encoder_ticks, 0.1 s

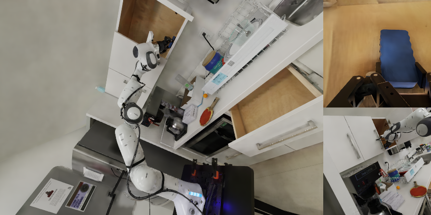R joints -4 42 -9 -50 31 147 148, 926 -117 506, 85 8 -52, 10 -99 2, 52. Camera -12 -769 512, 50 85 -16, 31 -34 -89
2007,2529,1940,1483,2397,3717,3728,52

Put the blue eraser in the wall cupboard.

2005,2538,1938,1491,2397,3711,3738,70
